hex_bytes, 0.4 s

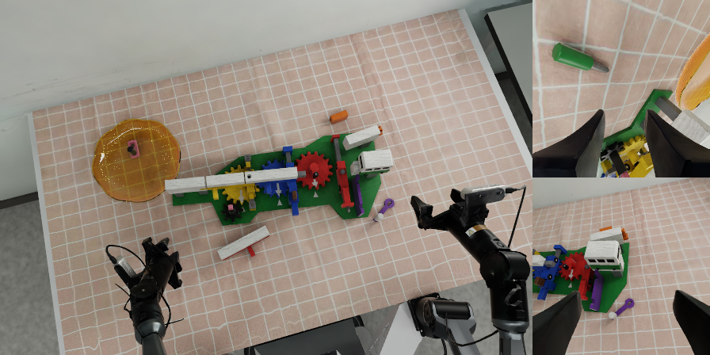R 374 920 197, -23 68 69, 97 13 19, 90. L -249 1108 105, 3 80 59, -47 -51 72, 39. Camera 1180, 0 97 26, 100 0 0

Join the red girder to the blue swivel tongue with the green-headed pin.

8008008008008008001CE98E76C6F08057E423D9B0
